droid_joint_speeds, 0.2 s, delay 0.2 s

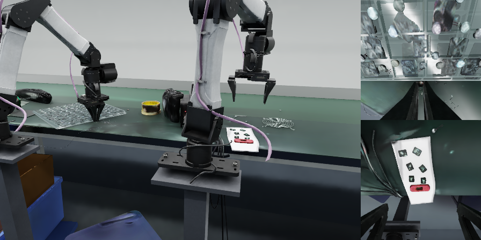R joints -23 95 77 -72 0 -23, 269 -422 136, -1 1 -100, 1 -100 -1, 89. L joints -27 110 67 -47 0 -86, 293 161 14, -1 0 -100, 86 -51 -1, 6. Camera -577 -409 337, 92 23 -32, 25 -97 0

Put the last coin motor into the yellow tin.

[0.00, 0.00, 0.00, 0.00, 0.00, 0.00, 0.00, -0.09, 0.15, 0.62, -0.11, 0.02, -0.09, 1.00]
